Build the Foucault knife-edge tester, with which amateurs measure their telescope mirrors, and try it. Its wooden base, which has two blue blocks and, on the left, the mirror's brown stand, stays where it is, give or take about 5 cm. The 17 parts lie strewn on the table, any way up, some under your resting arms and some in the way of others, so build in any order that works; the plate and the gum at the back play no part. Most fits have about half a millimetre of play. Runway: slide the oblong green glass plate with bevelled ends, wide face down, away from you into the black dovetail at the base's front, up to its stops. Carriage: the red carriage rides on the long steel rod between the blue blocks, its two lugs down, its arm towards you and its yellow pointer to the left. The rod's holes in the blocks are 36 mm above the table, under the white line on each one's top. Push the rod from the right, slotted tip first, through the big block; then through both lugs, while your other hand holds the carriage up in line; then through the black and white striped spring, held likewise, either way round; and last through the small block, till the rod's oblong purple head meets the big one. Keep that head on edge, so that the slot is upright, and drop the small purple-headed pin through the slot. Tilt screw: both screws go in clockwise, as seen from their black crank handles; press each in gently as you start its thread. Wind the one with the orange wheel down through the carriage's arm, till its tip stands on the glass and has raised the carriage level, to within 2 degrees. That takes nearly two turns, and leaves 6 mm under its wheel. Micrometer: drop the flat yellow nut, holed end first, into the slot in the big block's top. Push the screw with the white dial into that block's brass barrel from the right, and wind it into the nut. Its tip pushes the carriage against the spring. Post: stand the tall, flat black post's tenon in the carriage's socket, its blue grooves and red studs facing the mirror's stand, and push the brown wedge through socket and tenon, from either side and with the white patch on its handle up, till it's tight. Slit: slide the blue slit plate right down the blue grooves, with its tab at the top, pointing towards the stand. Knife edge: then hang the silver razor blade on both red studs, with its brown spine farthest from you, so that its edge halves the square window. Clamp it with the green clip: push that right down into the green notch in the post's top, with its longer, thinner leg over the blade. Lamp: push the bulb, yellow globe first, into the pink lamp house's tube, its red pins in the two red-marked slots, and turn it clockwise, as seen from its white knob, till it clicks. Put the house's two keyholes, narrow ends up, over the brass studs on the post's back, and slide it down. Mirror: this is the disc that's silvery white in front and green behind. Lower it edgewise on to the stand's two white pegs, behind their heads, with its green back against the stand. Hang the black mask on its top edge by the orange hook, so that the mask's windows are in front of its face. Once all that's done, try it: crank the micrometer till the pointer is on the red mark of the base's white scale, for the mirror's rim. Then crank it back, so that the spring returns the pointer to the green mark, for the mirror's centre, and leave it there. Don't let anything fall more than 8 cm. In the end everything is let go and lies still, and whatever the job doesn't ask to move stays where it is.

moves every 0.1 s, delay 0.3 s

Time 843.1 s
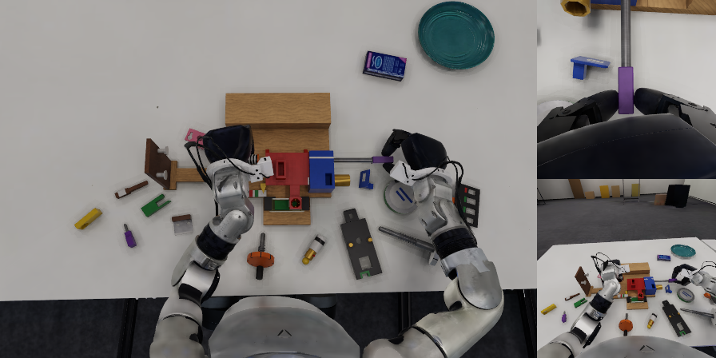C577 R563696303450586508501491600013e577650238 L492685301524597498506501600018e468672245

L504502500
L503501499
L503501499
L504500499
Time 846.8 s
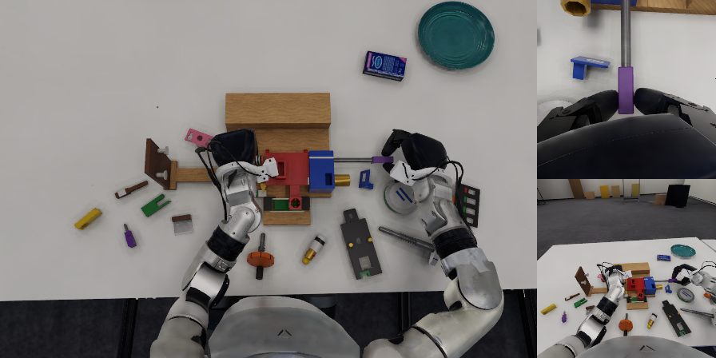C577 R563696303450586508501491600013e577650238 L493695303524597500503499600017e472673243

hold
hold
hold
R497500500
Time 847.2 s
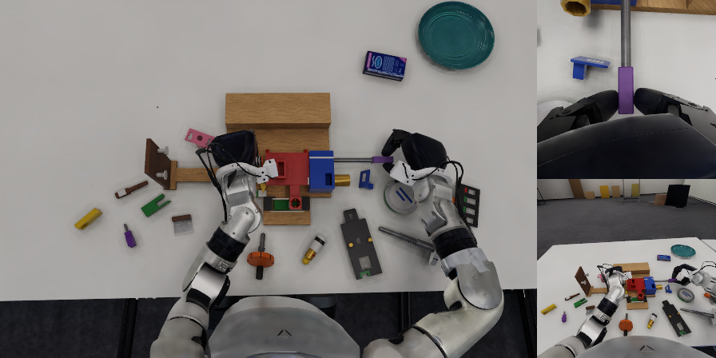C577 R563696303450586508501491600013e577650238 L493697303524597500503499600017e472674242

R494500499
R494500499
R493499500
R492500500
R493500500
R492499500
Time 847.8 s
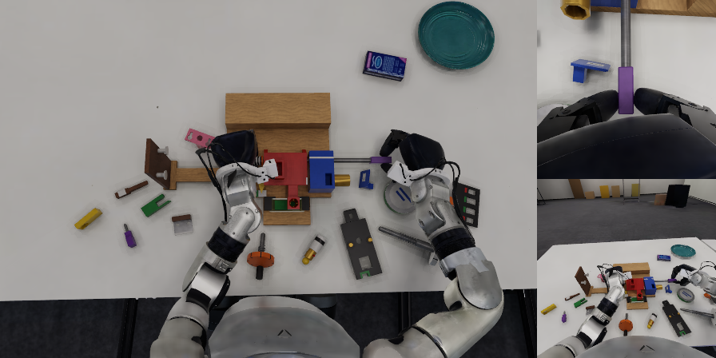C577 R562696303450586508501491600013e577650238 L493697303524597500503499600017e472674242

R491499500
R492499500
R490499500
R488499500
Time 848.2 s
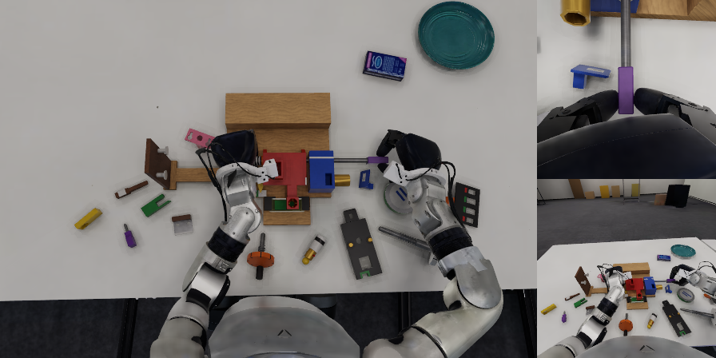C577 R561696303451587508502491600013e577650238 L493697303524597500503499600017e472674242

R488499500
R487499500
R488499499
R488499499
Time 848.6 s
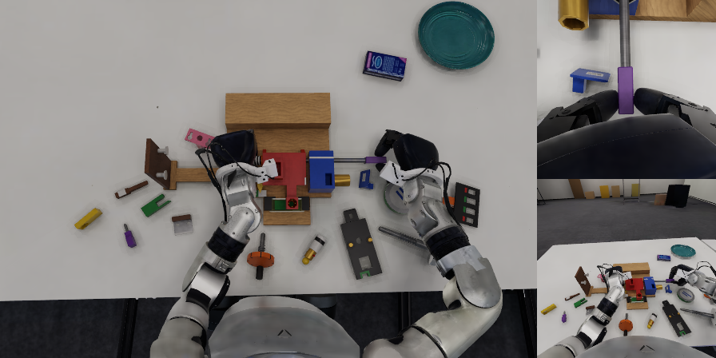C577 R559696303452587509503491600013e577650238 L493697303524597500503499600017e472674242

R487499499
R484499500500497502491
R484499499499497502491
R483499499499497502491
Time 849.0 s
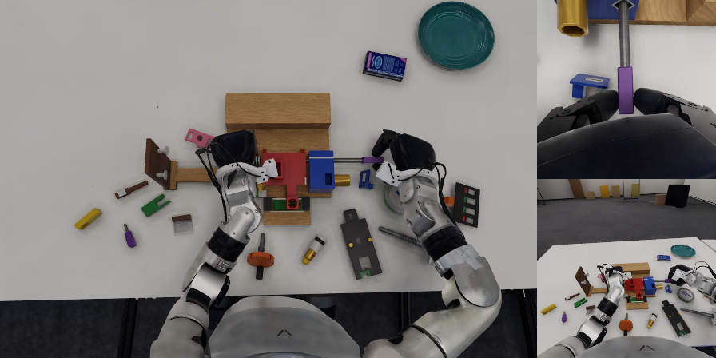C577 R558696303452587510504491600013e576650239 L493697303524597500503499600017e472674242

R485499499500497502491
R484499499500497503491
R483499499500496503491
R480499499500496503491
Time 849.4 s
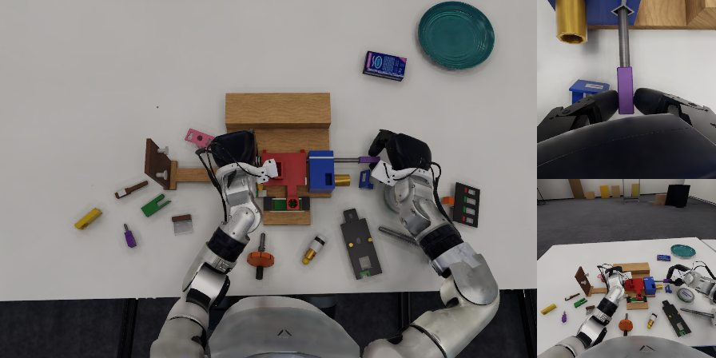C577 R556696303453588510504491600013e576650239 L493697303524597500503499600017e472674242

R481499499500496503491
R483499499500496503491
R484499499500495503491
R485499499500495503491
